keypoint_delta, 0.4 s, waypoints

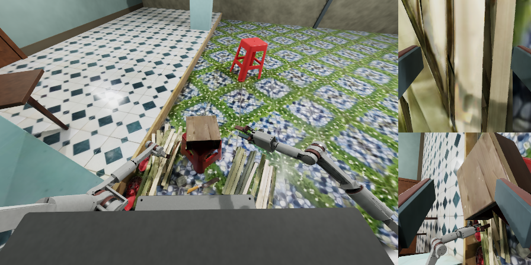R 221 562 451, -57 41 72, 49 87 -11, 55. L -268 988 513, 6 97 24, 98 0 -22, 77. Base. Camera 1095, 1 79 61, 100 -2 0

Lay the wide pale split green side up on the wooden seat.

R500500500498496500502504500 L504532502477500504523500495 B500500500
